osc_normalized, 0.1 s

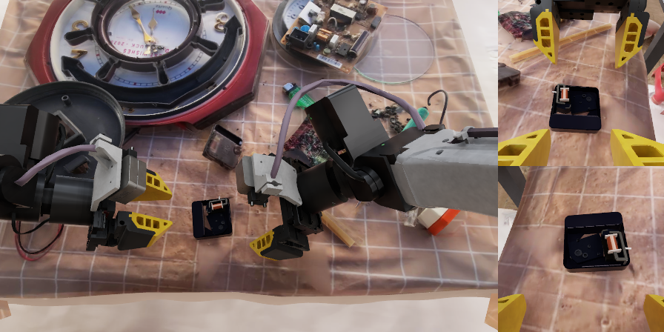R 223 12 31, -16 77 -62, 99 14 -7, 81. L 213 136 69, 10 -88 -46, -98 -18 13, 39. Camera 47 5 550, 44 4 -90, 5 -100 -2

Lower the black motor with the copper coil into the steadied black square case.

[0.000, -0.025, 0.018, 0.011, -0.003, -0.005, -0.73, -0.011, 0.022, 0.008, -0.001, -0.008, -0.001, 0.17]
